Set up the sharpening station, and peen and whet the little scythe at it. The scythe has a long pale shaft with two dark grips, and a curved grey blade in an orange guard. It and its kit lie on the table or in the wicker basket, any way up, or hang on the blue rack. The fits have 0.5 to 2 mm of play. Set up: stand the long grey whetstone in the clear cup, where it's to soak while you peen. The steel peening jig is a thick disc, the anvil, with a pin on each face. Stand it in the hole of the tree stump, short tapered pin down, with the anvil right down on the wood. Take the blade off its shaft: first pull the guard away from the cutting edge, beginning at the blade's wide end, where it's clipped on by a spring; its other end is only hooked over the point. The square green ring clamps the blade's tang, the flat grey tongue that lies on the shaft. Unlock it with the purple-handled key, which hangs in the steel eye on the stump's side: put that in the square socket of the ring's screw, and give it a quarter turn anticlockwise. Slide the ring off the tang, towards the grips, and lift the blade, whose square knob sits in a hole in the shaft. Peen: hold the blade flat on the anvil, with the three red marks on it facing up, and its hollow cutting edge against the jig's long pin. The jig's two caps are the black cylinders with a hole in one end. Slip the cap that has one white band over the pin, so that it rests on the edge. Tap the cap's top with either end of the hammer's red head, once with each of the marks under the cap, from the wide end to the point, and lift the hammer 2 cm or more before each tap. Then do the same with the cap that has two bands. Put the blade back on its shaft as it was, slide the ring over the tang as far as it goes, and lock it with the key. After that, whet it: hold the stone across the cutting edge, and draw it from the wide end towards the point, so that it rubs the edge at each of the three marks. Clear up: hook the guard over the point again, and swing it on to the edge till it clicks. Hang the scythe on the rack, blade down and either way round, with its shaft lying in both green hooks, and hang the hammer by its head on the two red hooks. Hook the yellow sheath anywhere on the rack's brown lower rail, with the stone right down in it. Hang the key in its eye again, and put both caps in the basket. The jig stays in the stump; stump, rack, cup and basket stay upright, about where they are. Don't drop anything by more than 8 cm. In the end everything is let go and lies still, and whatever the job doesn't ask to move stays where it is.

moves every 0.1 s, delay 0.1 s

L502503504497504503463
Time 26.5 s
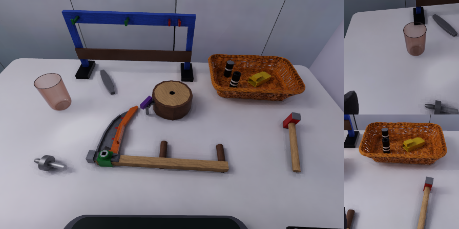C549 R569542284501552586600499500100 L414541282496552585600505502100

L504505507494508505463
L507509512490513509477
L508511516488516511495
L508512518487517513500
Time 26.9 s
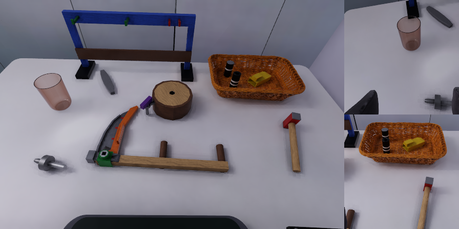C549 R569542284501552586600499500100 L416543284500558581599510493064

L509511519487516514500
L509510520488516515500
L509509520489517515500
L510508521489517514500
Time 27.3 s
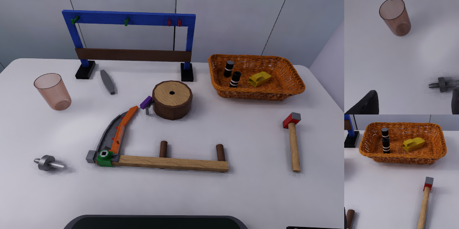C549 R569542284501552586600499500100 L418548289504572570593523472063

L510508522489516515500
L510508523490516515500
L510508523490517515500
L511508523491517515500
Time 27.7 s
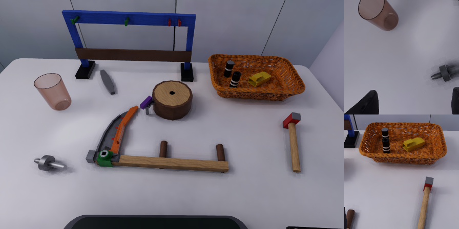C549 R569542284501552586600499500100 L420552294502581558581532452063

L511509524492518515500
L512510524492518515500
L512510525492518515500
L512511526493519515500
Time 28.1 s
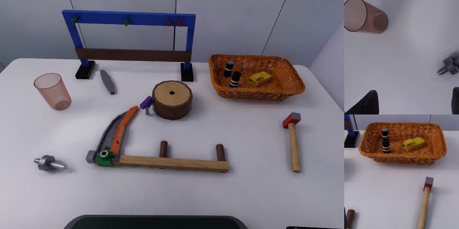C549 R569542284501552586600499500100 L423556301498588548564538433063

L512512527493519514500
L513512527493520514500
L514513527494520514500
L515513528494520514500
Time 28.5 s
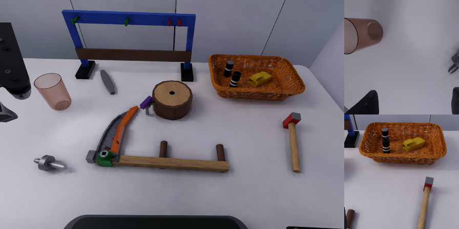C549 R569542284501552586600499500100 L426560308492591540541539418063

L514514529495521514500
L515514530495521514500
L515515530495522513500
L516516530496522513500
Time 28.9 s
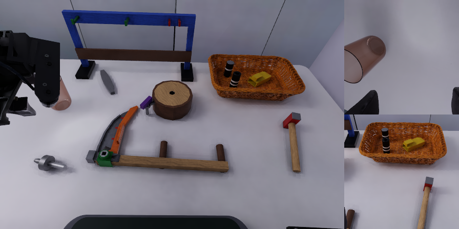C549 R569542284501552586600499500100 L430566317486593534515536408063

L516517531496522513500
L516517531496523512500
L516517532497523512500
L517517532497524512500
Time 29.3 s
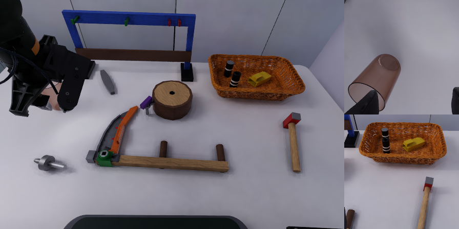C549 R569542284501552586600499500100 L434571326481592533488531406063

L517518532497524512500
L517518533497523511500
L517518533497524511500
L517519533498524511500
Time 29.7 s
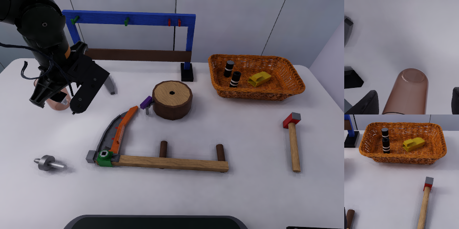C549 R569542284501552586600499500100 L439578337478591534461524411063

L518519533498524511500
L518520534499524511500
L519520534499524511500
L518518532499523510500
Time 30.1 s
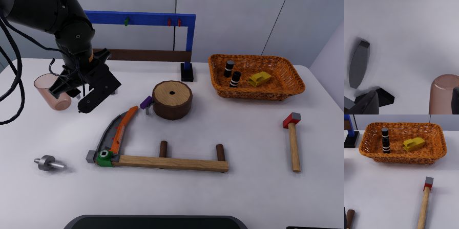C549 R569542284501552586600499500100 L444584347477590537437515424063

L516516528499521509500
L513513524499517508500
L509508515500511505500
L508507513500509504500
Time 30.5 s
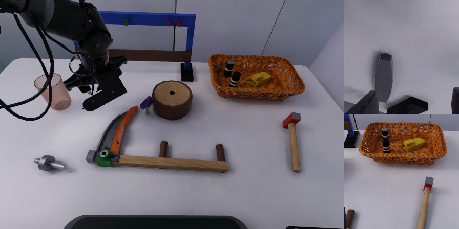C549 R569542284501552586600499500100 L448589356477588541421508439063

L508506512500508503500
L508507512500509504500
L507506510500508503500
L507506509500507503500
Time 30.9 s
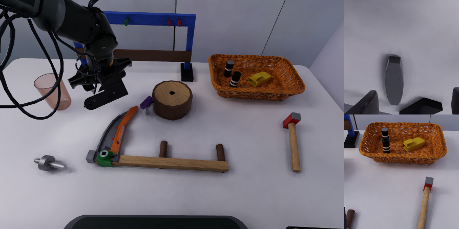C549 R569542284501552586600499500100 L450591359477588542416505446063

L507505509501506503500
L506505510501506503500
L506505509500506502500
L506503506500504502500
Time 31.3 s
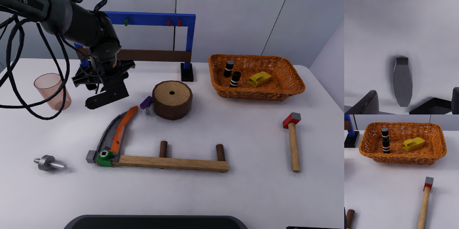C549 R569542284501552586600499500100 L451593361478587544413503451063

L504502504
L503501502
L502501501
L502501501
